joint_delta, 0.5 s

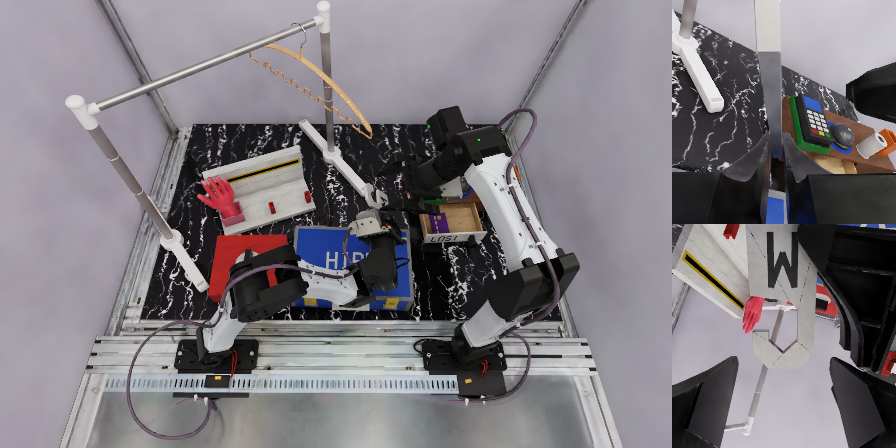R joints 17 93 103 -80 -27 102, 299 -99 284, 16 50 -85, -97 -10 -24, 76. L joints -72 121 68 67 -72 -17, 302 -111 187, 100 0 9, -4 -86 51, 7. Camera -171 12 947, 50 0 -86, 0 -100 0

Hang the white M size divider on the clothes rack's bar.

R462504558425532372501 L515401454322475451493
